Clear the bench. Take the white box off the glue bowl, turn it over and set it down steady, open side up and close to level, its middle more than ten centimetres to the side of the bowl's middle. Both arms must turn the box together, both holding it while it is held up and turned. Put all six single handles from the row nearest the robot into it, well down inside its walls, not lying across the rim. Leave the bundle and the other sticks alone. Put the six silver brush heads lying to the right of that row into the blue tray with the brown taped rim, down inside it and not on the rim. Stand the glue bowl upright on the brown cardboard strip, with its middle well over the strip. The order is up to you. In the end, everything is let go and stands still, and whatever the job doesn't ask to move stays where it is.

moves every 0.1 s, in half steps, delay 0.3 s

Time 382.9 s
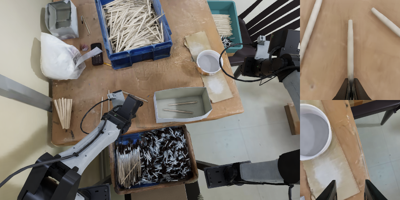C573 R601654329505589545599501487031 L470692296481586547593501536006

L509504494497502495505
L509456494
L509410494
L516362501
L528324523514502488500
L532348538523500486500
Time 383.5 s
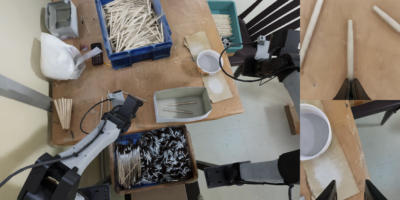C573 R601654329505589545599501487031 L469692294479588543593504536006

L555366532523504488500
L574384520516508493500
L584404519516522493500
L584432521516534493500
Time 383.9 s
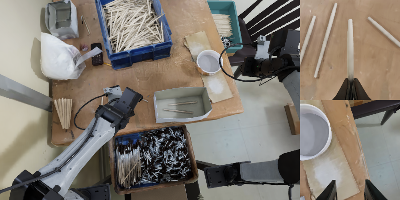C573 R601654329505589545599501487031 L470675294480590540594505535006

L571462513509544498500
L575466514507552497500
L579466514507556495500
L581464513507560495500
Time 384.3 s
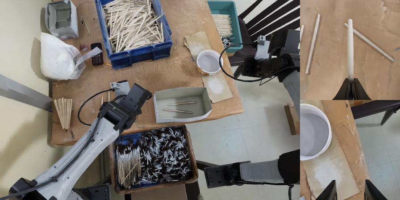C573 R601654329505589545599501487031 L480665295487589544597502525006

L581464511507560495500
L583464511509562496500
L586464510509562496500
L586464508509562496500
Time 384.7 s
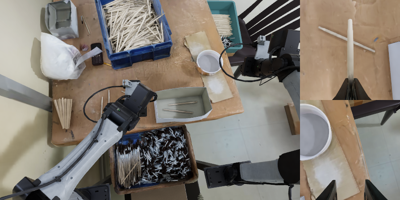C573 R601654329505589545599501487031 L488666296499589545600501499006

L586464508509562496500
L586462508509562496500
L586462508509562494500
L588460508509562494500
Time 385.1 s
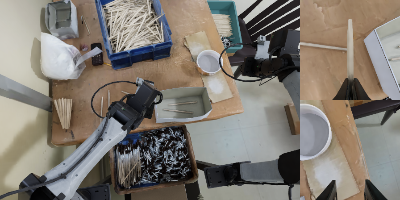C573 R601654329505589545599501487031 L498666296512590543596501471006

L588460506508562491500
L589462502508562491500
L584464497507562493500
L584464495507564493500
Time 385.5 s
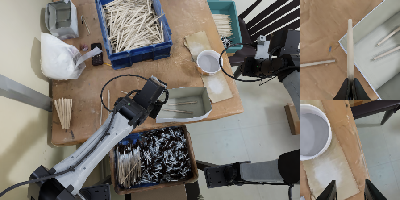C573 R601654329505589545599501487031 L507666297524589538584500446006

L586466497507564493500
L586468497508564491500
L582476495508564491500
L581482492508564491500
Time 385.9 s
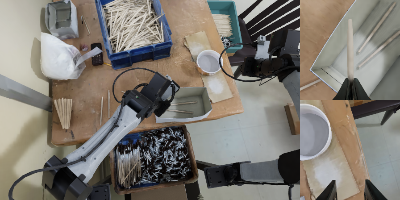C573 R601654329505589545599501487031 L517666298534590528566499425006

L572492493508564489500
L569500492508564489500
L556520492508556489500
L548530493508548489500
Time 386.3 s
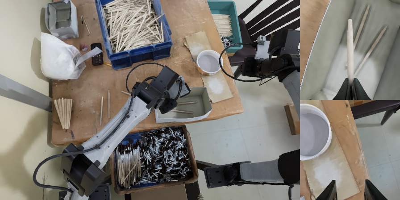C573 R601654329505589545599501487031 L526669298541590516542497409006

L538516495508536489500
L531512496508524489500
L527510499508514489500
L521516494505510493500
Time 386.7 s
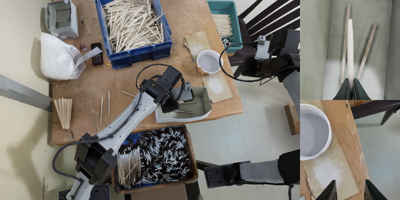C573 R601654329505589545599501487031 L531677297544590505519496402006

L516516491501508496500
L518512493503506494500
L518510493501506494500
L516508491501504496500
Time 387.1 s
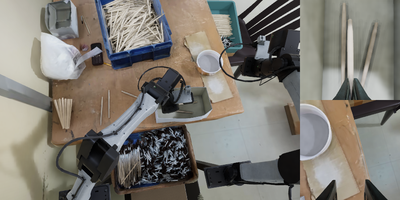C573 R601654329505589545599501487031 L533683298546589504513498401006

L518502493501504494500
L517504495501504494500
L515504495501504494500
L518500493501504496500
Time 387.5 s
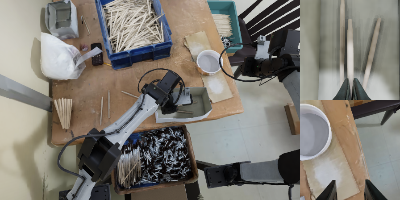C573 R601654329505589545599501487031 L533686298546588504512498401006

L518494493501504496500
L518490493503504494500
L517486495503504494500
L515484495501504496500
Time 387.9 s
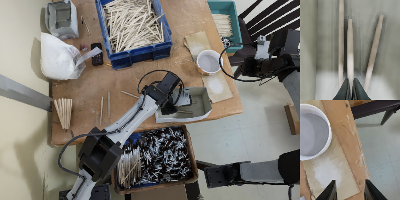C573 R601654329505589545599501487031 L533689298547588504512498401006

L517480497503504494500
L519478497503504494500
L519478495503504494500
L519478497503504494500
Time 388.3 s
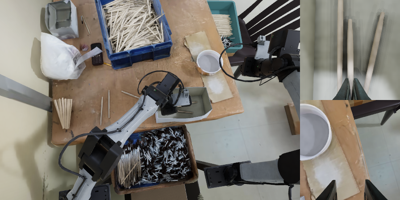C573 R601654329505589545599501487031 L533690297546588504512498401006

L519478497503504494500
L519478497503504494500
L519478497503504494500
L519478497503504494500
L516478499503504494500
L516480499503504494500
L512482500
L510484502
L509484504
L509484504
L509484504
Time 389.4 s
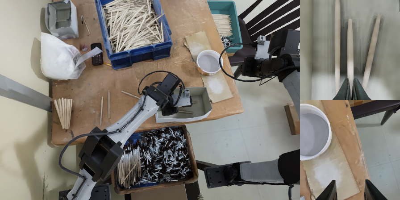C573 R601654329505589545599501487031 L533689297547588503511497401006

L508486501
L508486501
L508486501
L508486501
L508486501
L508486501
L508438501502502498523
L506392501502502498523
L502374509507484495512
L496380511509468494500
L470388507505454497500
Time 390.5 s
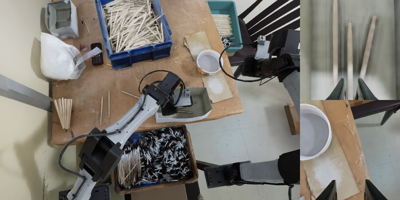C573 R601654329505589545599501487031 L533685296546589501511496401022

L452384509507444497500
L429400509506440499500
L413424510504438501500
L433452512502452500500
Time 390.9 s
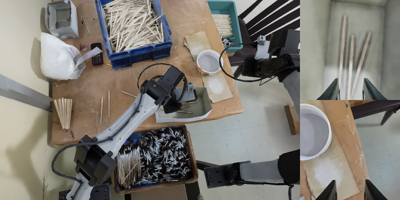C573 R601654329505589545599501487031 L533671297547588508522497402028

L419470520502450502500
L407478520504448503500
L420478516504456503500
L416470517506454501500
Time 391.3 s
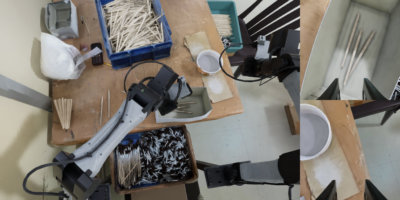C573 R601654329505589545599501487031 L525661296545587519543497410028

L410474516508450499500
L421480512506456501500
L414480515506452501500
L408482514506448501500
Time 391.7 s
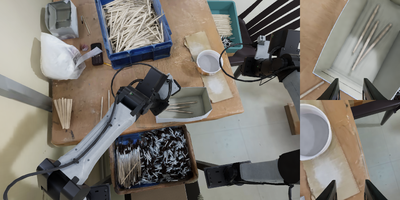C573 R601654329505589545599501487031 L515660297540588526559497420028

L421484512506458501500
L414480515506454501500
L406480513506450501500
L419482510506456501500
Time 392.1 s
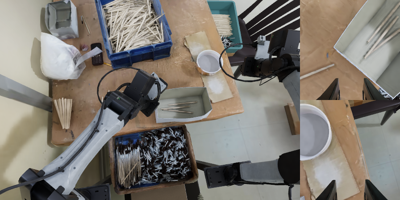C573 R601654329505589545599501487031 L504660298533588532574497433028

L413480510508452501500
L407484509508450501500
L417486509508456501500
L413484510508454501500
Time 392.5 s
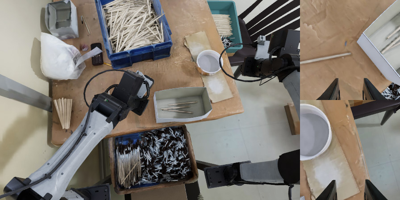C573 R601654329505589545599501487031 L494660299527589538585497447028

L405486507508450501500
L417486507508456503500
L413490509508454503500
L406498505508450503500
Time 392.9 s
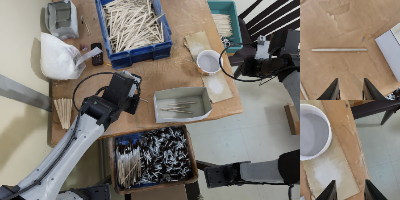C573 R601654329505589545599501487031 L484660300519589542593497464028

L416498503506456503500
L416508503508454503500
L416518503508452503500
L425516500506458503500
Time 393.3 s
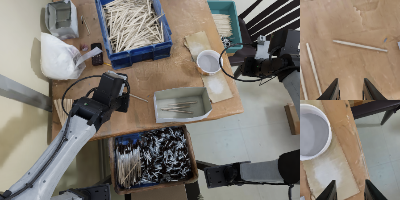C573 R601654329505589545599501487031 L473661301510589545598498483028

L433530500506470503500
L441546501508480503500
L440562495505486505500
L451548491503490507500
